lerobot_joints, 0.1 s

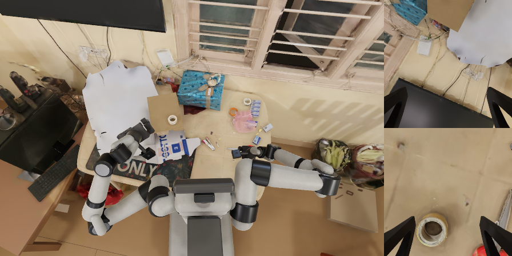R joints -35 94 -66 -128 5 0 -44, 261 -222 88, -6 44 -90, 99 14 1, 72. L joints 41 73 126 -140 30 -35 -92, 280 254 468, 77 2 -63, -35 85 -40, 89. Camera -153 21 1267, 47 2 -88, -1 -100 -2
{"right_j1.pos": -34.9, "right_j2.pos": 94.5, "right_j3.pos": -65.9, "right_j4.pos": -128.2, "right_j5.pos": 4.7, "right_j6.pos": 0.1, "right_j7.pos": -44.2, "right_grip.pos": 80, "left_j1.pos": 41.3, "left_j2.pos": 73.0, "left_j3.pos": 125.7, "left_j4.pos": -139.9, "left_j5.pos": 29.9, "left_j6.pos": -34.9, "left_j7.pos": -91.9, "left_grip.pos": 99}

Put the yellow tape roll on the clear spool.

{"right_j1.pos": -32.7, "right_j2.pos": 94.8, "right_j3.pos": -66.4, "right_j4.pos": -125.7, "right_j5.pos": 3.0, "right_j6.pos": -2.4, "right_j7.pos": -42.5, "right_grip.pos": 82, "left_j1.pos": 41.3, "left_j2.pos": 73.0, "left_j3.pos": 125.7, "left_j4.pos": -139.9, "left_j5.pos": 29.9, "left_j6.pos": -34.9, "left_j7.pos": -91.9, "left_grip.pos": 99}
